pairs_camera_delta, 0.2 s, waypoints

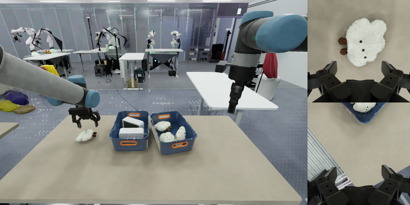R 296 15 538, 0 90 44, 52 -38 76, 85. L -387 141 846, 0 89 45, -99 6 -13, 85. Camera 558, 0 -90 -44

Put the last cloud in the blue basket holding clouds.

R: position x=+0 y=+0 z=+0 grip=-1 | L: position x=+0 y=+25 z=+11 rotation rx=-0.3 ry=+0.0 rz=+0.1 grip=+1
